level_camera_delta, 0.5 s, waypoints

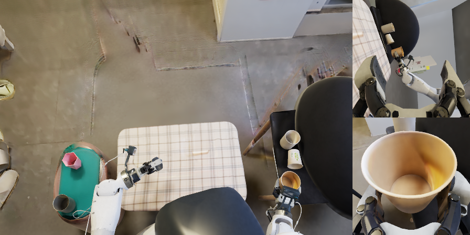R 512 1356 270, 34 18 92, 94 -1 -34, 89. L -70 1181 328, 88 -8 47, 3 -98 -21, 95. Camera 1375, -1 91 41, 100 1 0

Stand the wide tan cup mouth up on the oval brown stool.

R449468487498480498499 L508494494513508512522
